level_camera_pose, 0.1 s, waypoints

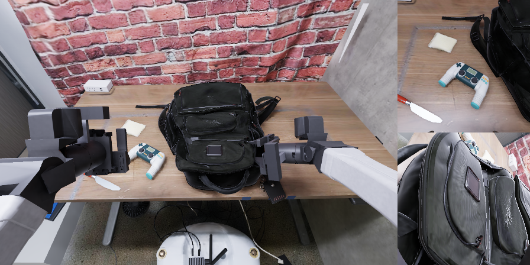R 175 501 389, -76 51 40, -14 -73 67, 51. L -232 407 280, -1 65 76, 100 -1 2, 74. Camera 632, -1 73 69, 100 2 0
R544625347424551540486427567051 L442602320499565576600499502074

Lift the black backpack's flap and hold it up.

R542614350417531546503419559051
